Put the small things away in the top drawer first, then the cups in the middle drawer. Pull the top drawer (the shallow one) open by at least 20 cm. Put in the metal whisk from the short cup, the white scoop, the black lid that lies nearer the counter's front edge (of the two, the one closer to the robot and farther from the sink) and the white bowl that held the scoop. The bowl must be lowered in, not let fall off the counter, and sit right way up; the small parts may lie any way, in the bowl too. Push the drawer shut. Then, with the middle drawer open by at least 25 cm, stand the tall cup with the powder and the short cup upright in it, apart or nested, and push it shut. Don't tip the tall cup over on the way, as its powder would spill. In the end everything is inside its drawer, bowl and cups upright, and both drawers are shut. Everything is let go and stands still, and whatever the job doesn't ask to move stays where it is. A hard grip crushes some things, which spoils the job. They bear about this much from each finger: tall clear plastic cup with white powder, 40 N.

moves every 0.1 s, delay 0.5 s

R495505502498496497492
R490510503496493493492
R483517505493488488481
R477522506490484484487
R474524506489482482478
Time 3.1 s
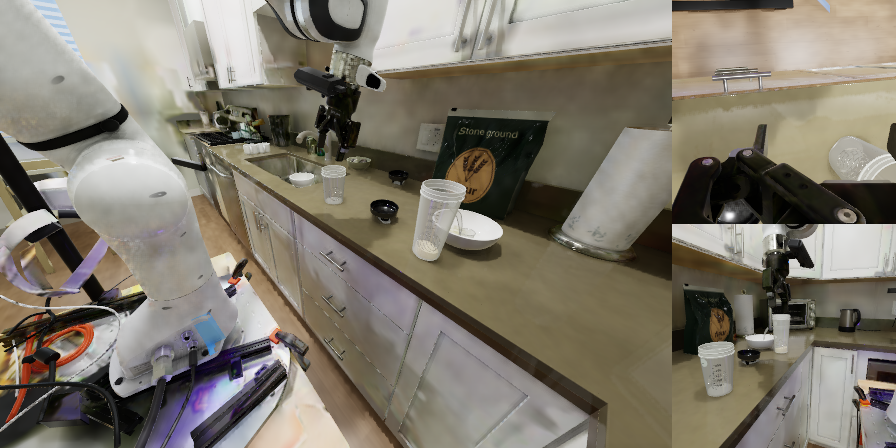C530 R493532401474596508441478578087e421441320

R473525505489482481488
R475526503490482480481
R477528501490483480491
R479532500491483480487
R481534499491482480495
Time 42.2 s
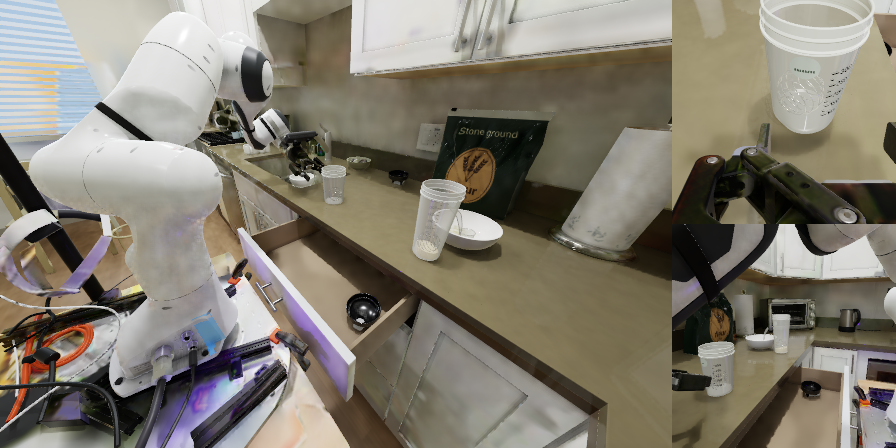C530 R481567461563546438430499428084e435483397

R508497501
R505499500
R502500500
hold
hold
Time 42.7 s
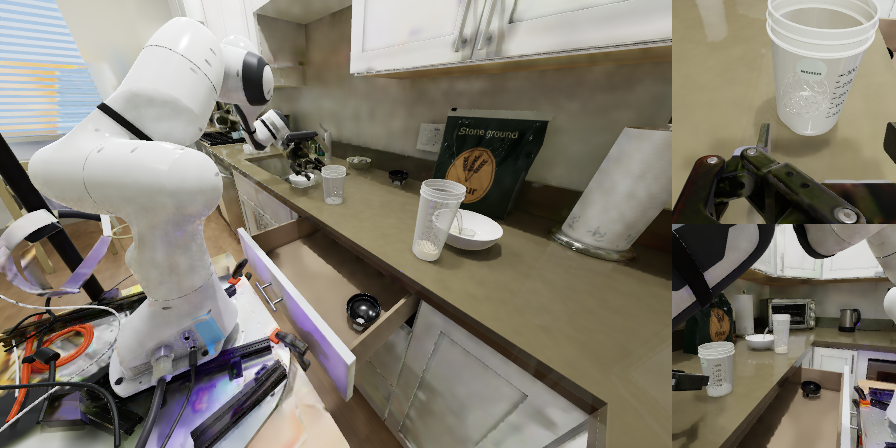C530 R482566462564544437430499428084e435485398

hold
hold
hold
hold
R506505489
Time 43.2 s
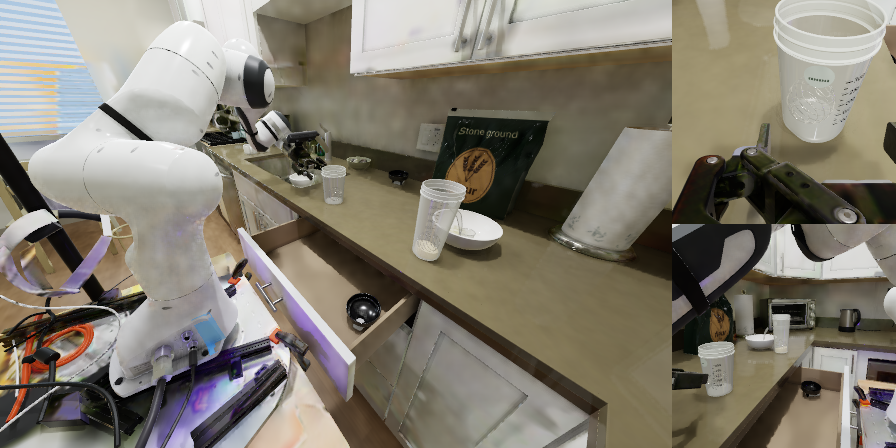C530 R484566462565542436430500428084e435486399

R512510479
R520515471
R526518467
R526516468
R522513471503500499500
R518510473504499499500
R516509475504499498500
R515509476504499498500
R515509476504499499500
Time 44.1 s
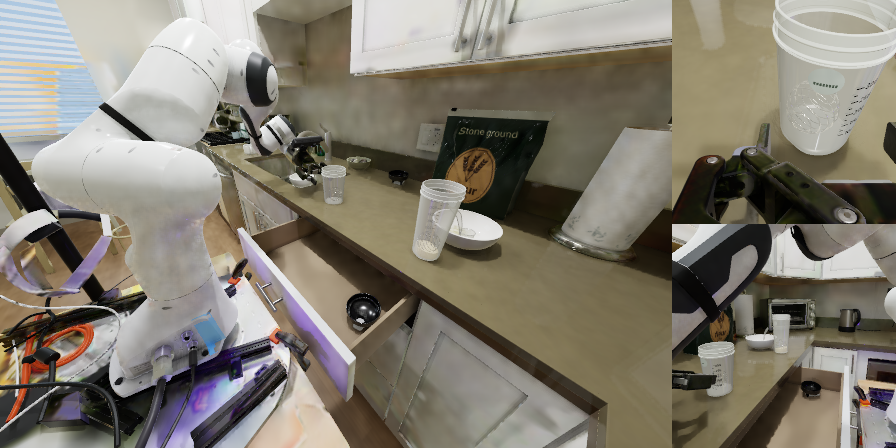C530 R489570457564541435430497429084e438485398

R510507482504499499500
R506504487504499499500
R502501491504499499500
R500500493504500499500
R499499494504500499460
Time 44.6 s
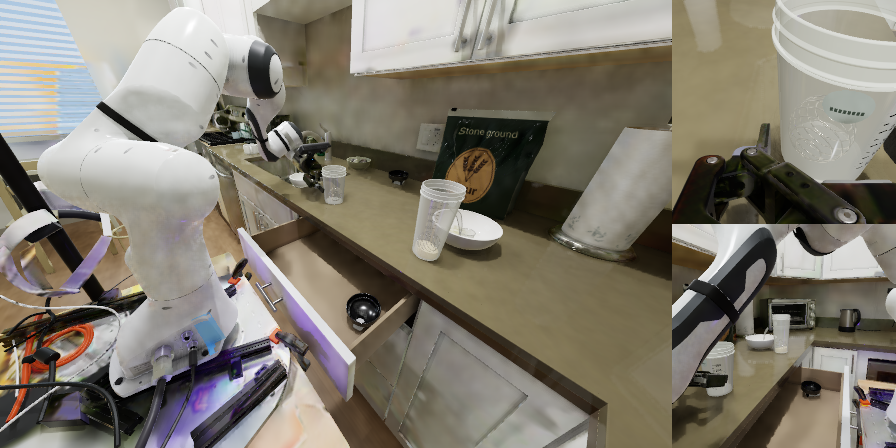C530 R496574450564540435430496429084e442482395

R499500495504500499460
R499500494504500499460
R500501494502500499460
R500501495501500500460
R500501497500500500460
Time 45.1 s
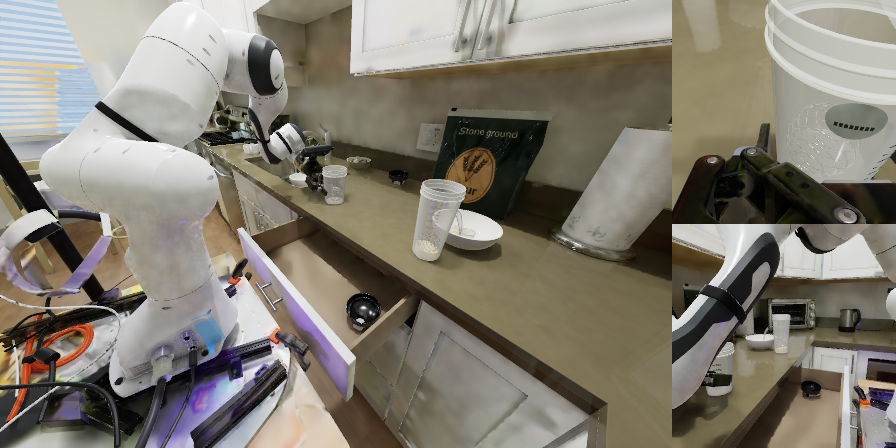C530 R499576447564540435430496429084e443480394

hold
hold
R500501502
R500501502
R500493502
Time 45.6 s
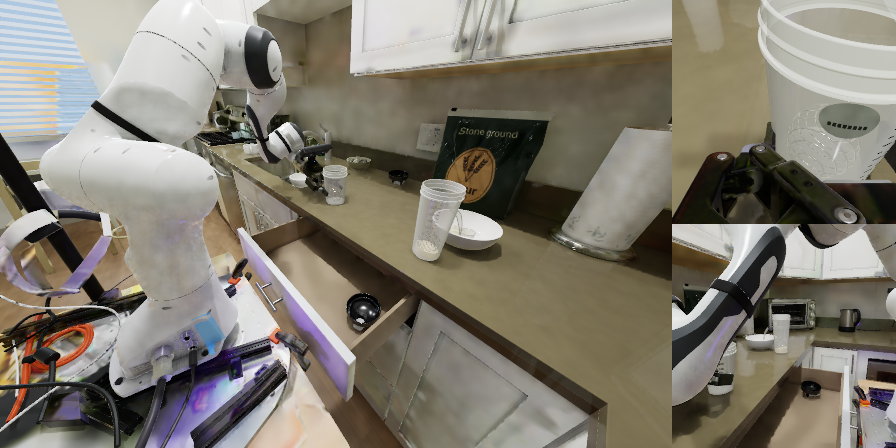C530 R499575445565542437430500428075e443477392

R500484502
R500470502
R499458501
R499463499
R498473498
R496485496497500502490
R496493495496500502490
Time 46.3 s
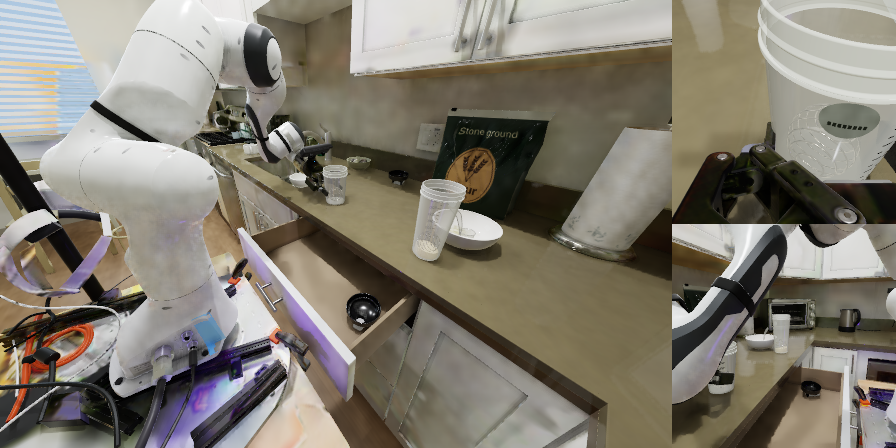C530 R499574445565542437430500428075e443476392

R496495495496501502490
R496495496496501502490
R496495498497501502490
R496496500
R497497501
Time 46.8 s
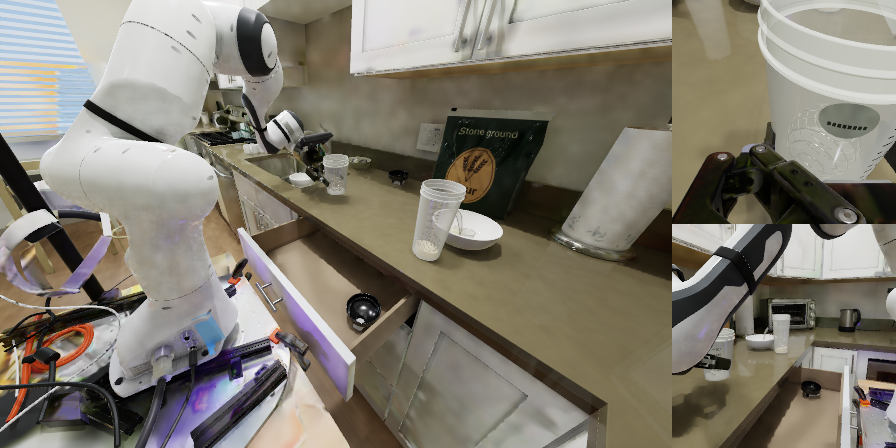C530 R500566447566543438431503428075e442472389

R498498502
R499499503
R500500502
hold
hold
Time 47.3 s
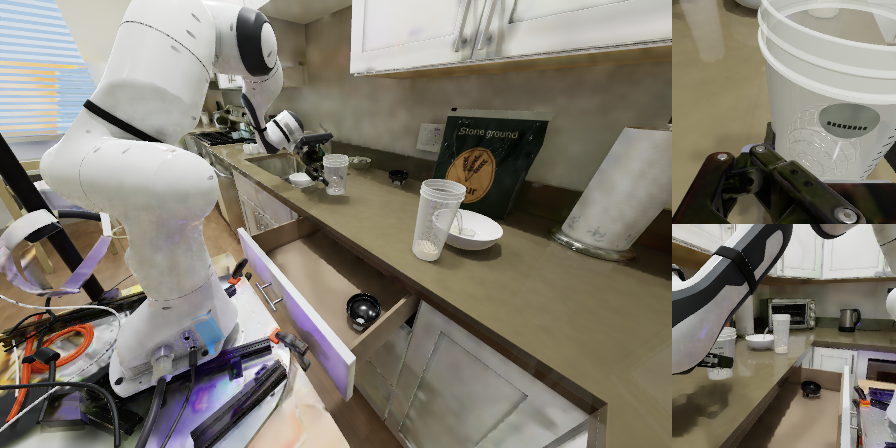C530 R500565445565542437430500428075e442472389

hold
hold
hold
hold
hold
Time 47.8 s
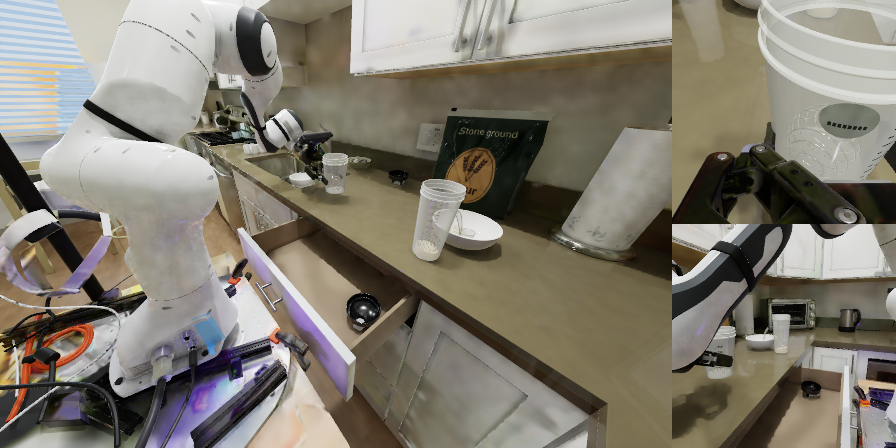C530 R499564445564542436430499429075e442472389

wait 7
R491497492504501503490
R481495484507503507490
R471491475512504510490
R466487468515505513490
R468485466516504511490
R468486461517504512490
R466490457518504512490
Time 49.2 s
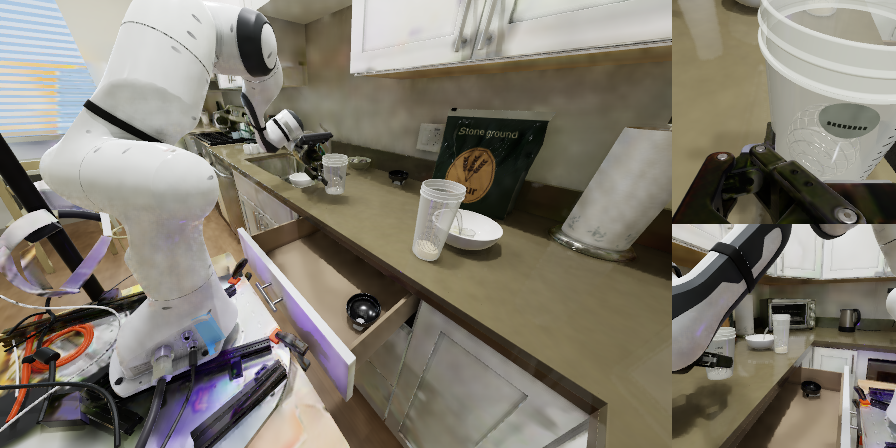C530 R498565445563543436429499429075e442471388

R470494459516504510490
R471500456516504511490
R471506454518504512490
R476508459516504510490
R479512457516503510490
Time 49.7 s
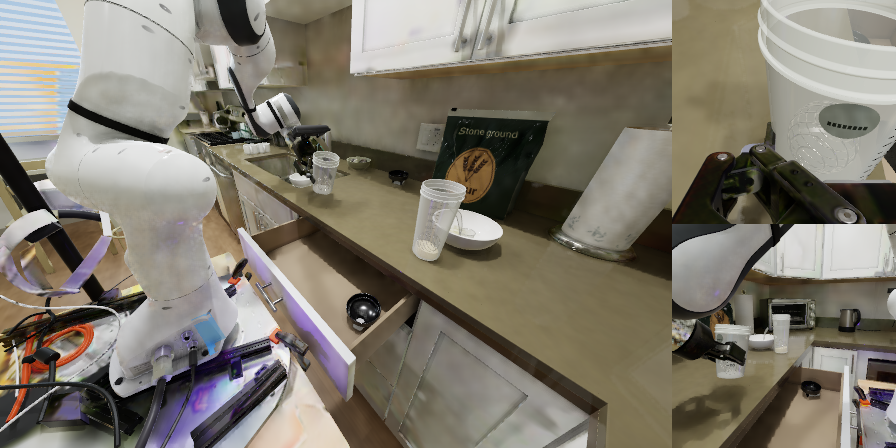C530 R487562438550561439425496434075e440460377

R480517456516502511490
R482518459515501511490
R484522457516501511490
R485524456517502511490
R486524458516502511490
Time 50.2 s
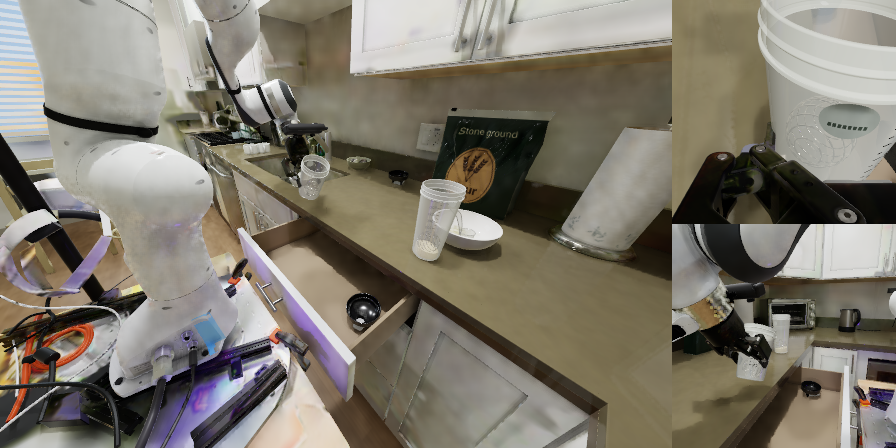C530 R477563427535578448421495439075e436448360

R487525456517502511490
R486526457518502511490
R487525459517501510490
R487527459516502510490
R488528460516503511490
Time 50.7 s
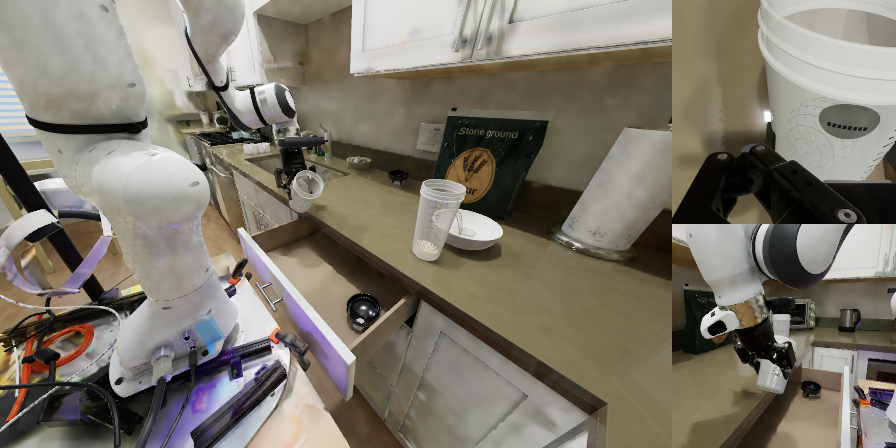C530 R470572415520590461419493442075e431443346

R489528462516503511490
R493533466512505511490
R496537471509506512490
R498541475506507512490
R500534484504505509490
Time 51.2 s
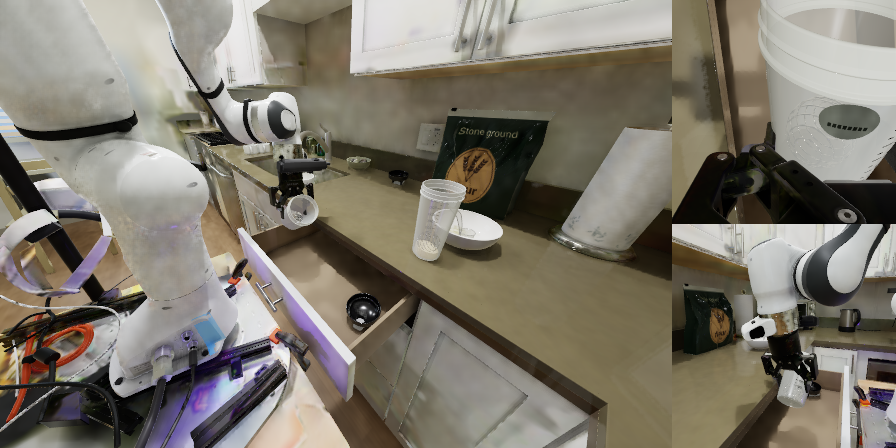C530 R465583403504597476418489444075e428441335

R503537487502505509490
R504537491501505509490
R506537493500505509490
R508532496500504507490
R509527498504504507490
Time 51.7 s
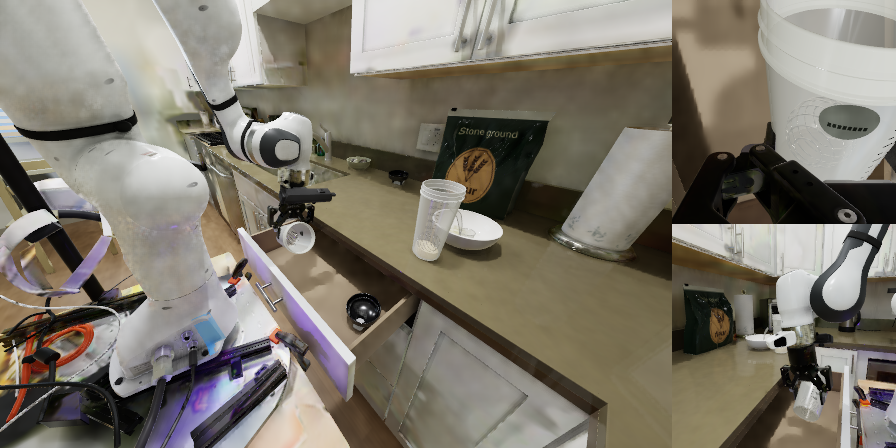C530 R463595392486598487416481449075e431441335

R510523500508505507490
R510516502515506508490
R510509504520506507490
R509504505524506507490
R508501506525505506490
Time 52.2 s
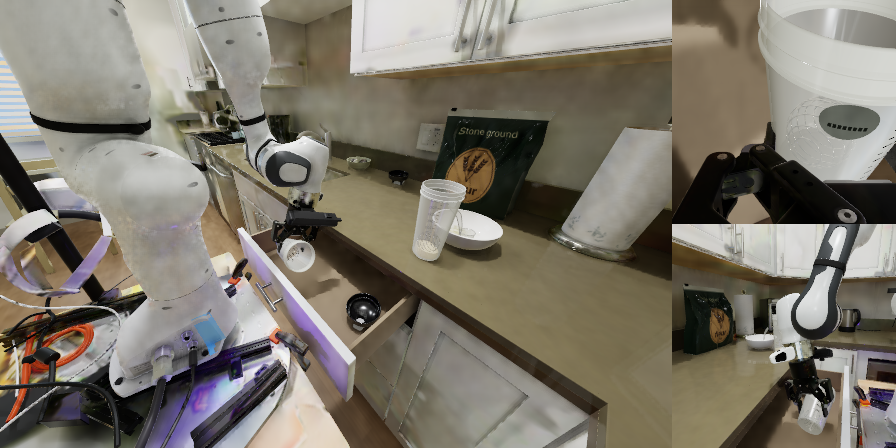C530 R463606389472595489416470455075e440445348

R506499506525505507490
R505498506525505507490
R505498506525506507490
R504499506525506507490
R504501502518504505490
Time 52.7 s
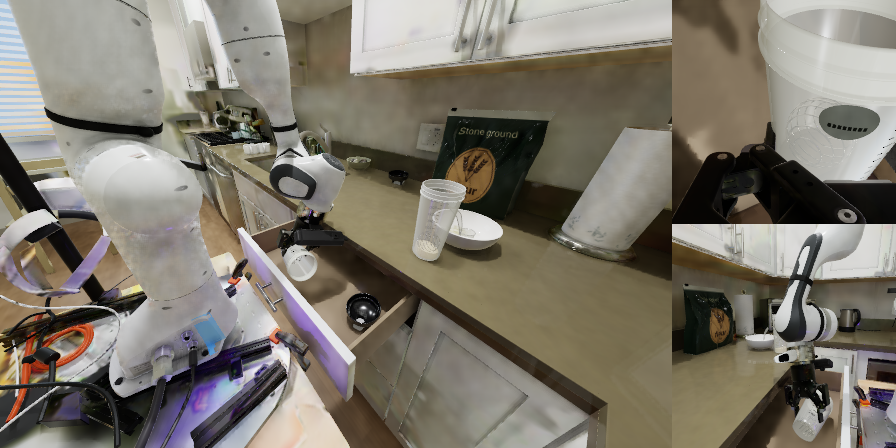C530 R464611392460591511416469456075e447448353

R503503497510503502490
R502503495504501500490
R500502495
R499501495
R499500494
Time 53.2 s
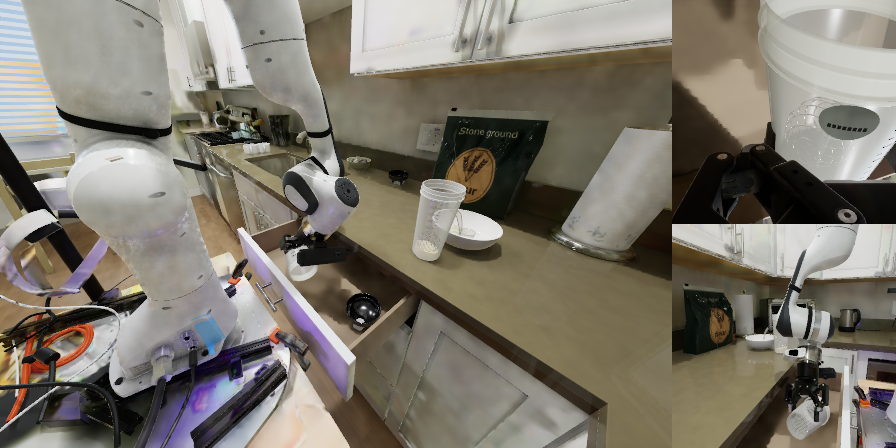C530 R465609396453578542415474454075e454450351

R498501494
R498501494
R498500494
R499500495
R500500497
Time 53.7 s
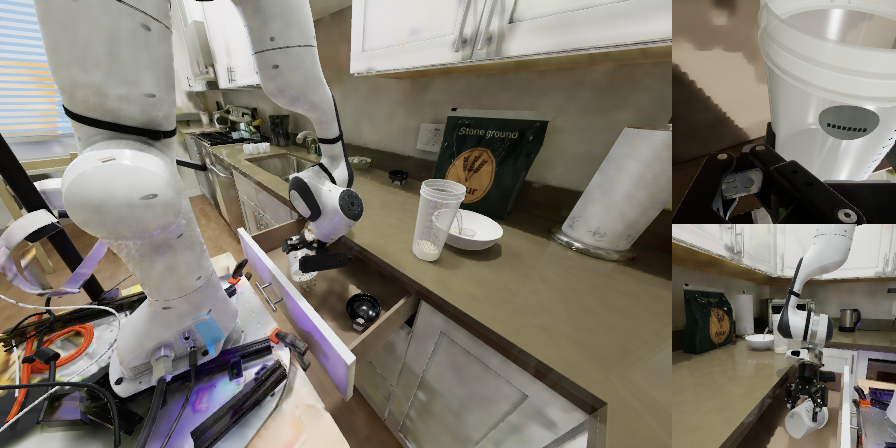C530 R466610397452574547415475453075e458451352

hold
hold
hold
hold
hold
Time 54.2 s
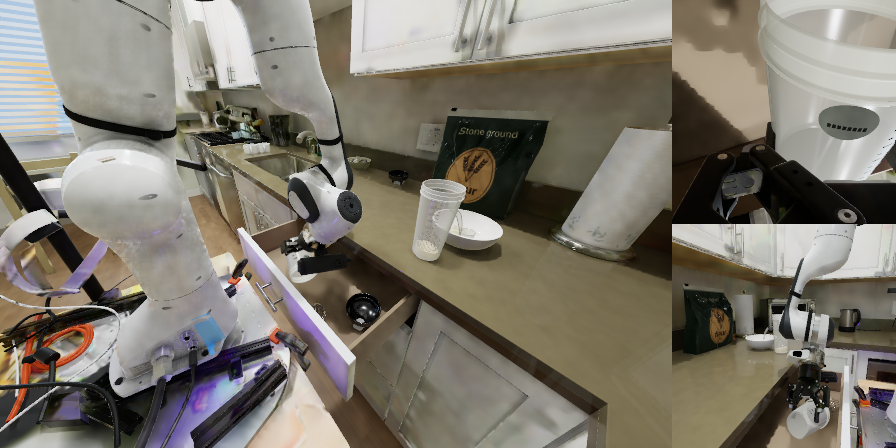C530 R466610396452574547415475453075e458451351

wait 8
R499500498495499498490
R499501496490498497490
R497500494483496495490
R495499493478494494490
R494498492475493493490
R494498492474493492490
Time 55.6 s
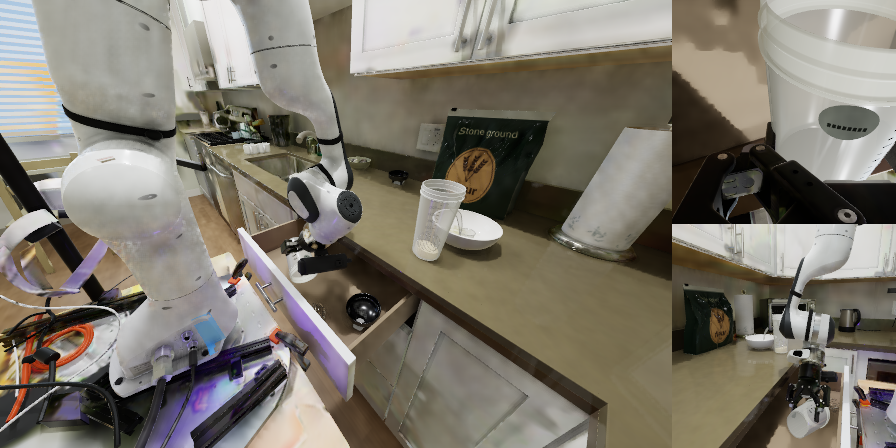C530 R466610395453575547415476453075e457451351

R495499491474494491490
R496500490473494491490
R496498490475495491490
R498496490477495490490
R500482490482494488490
